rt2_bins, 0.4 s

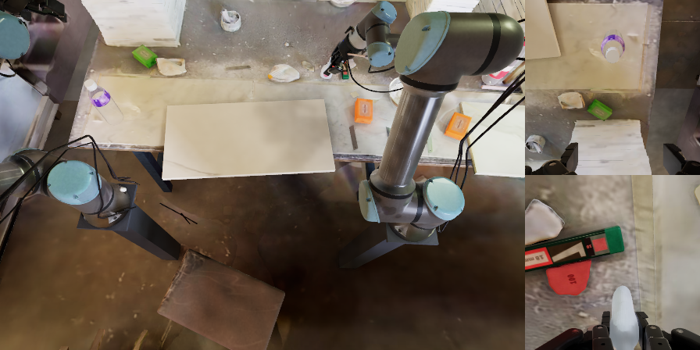R 595 -250 36, 6 41 -91, -99 15 0, 30. L 372 561 424, 48 0 -88, 0 100 0, 88. Camera -311 -25 1015, 41 1 -91, 4 -100 1

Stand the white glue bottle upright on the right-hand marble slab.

0 128 128 147 128 128 128 255 128 128 128 128 128 128 0
